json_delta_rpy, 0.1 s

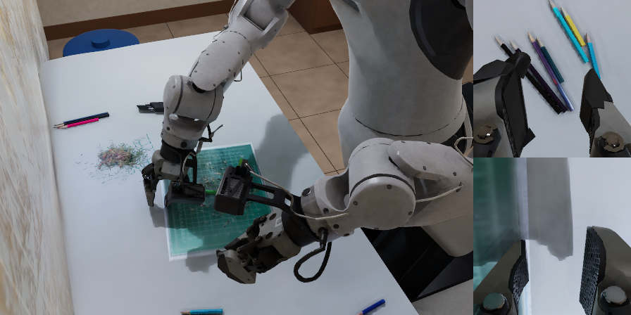R 461 -68 19, 41 13 -90, 91 -14 39, 32. L 422 261 209, 68 -32 -66, -52 -84 -14, 29. Camera 585 687 814, -28 -69 -67, -93 37 0

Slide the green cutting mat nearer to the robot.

{"right": {"position": {"x": -7.6, "y": -0.3, "z": -0.1}, "grip": 0.28}, "left": {"position": {"x": -5.5, "y": -8.7, "z": -4.6}, "rotation": {"roll": 1.2, "pitch": 0.6, "yaw": -2.1}, "grip": 0.23}}
